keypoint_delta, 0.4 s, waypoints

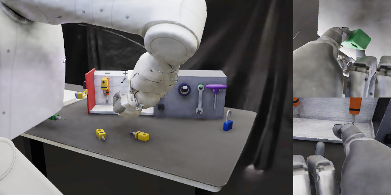R -67 313 983, -16 -1 99, 69 -72 11, 28, tips -44 -81 196, -41 -116 195, -23 -77 97, -3 -80 91, 15 -86 82. L -366 355 951, 44 78 -44, 71 0 70, 23, tips -41 83 196, -41 114 196, -20 77 100, 0 78 93, 19 82 85. Camera 397, 0 29 96, 100 0 0

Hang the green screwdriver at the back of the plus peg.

R500500500503497500497503499t500500500i500500500m500500500l500500500 L548448503478509495506515535
